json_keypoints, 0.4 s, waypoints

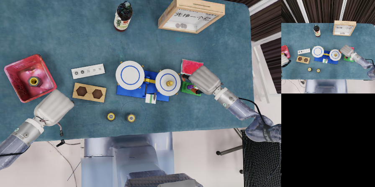R 421 -166 140, -18 18 -97, 73 68 -1, 45, tips -15 91 128, -26 134 140, -29 76 89, -43 78 74, -58 79 61. L 330 344 139, -18 -17 -97, 69 -72 -1, 0, tips 2 100 108, 24 105 137, 23 80 76, 40 82 68, 57 81 60. Camera 350 246 894, 5 -25 -97, -3 -97 25
{"right": {"points": [442.6, -188.1, 256.2, 397.1, -187.9, 140.6, 444.6, -143.9, 140.1], "thumb": [-14.8, 91.2, 128.3], "index": [-26.4, 134.2, 139.7], "middle": [-29.3, 75.8, 89.5], "ring": [-42.8, 77.5, 73.5], "little": [-57.8, 78.7, 61.2]}, "left": {"points": [351.8, 364.0, 255.3, 336.8, 336.6, 139.0, 322.9, 351.0, 139.1], "thumb": [2.2, 100.4, 108.0], "index": [24.3, 104.8, 136.6], "middle": [23.4, 80.4, 76.4], "ring": [39.9, 81.6, 68.3], "little": [56.7, 80.7, 60.1]}}

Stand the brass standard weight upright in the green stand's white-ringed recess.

{"right": {"points": [454.2, -131.6, 237.8, 409.7, -130.0, 122.2, 455.5, -88.3, 121.7]}, "left": {"points": [357.9, 386.4, 266.0, 343.0, 358.1, 149.9, 329.1, 372.6, 149.9], "thumb": [2.2, 100.4, 108.1], "index": [24.3, 104.6, 136.5]}}
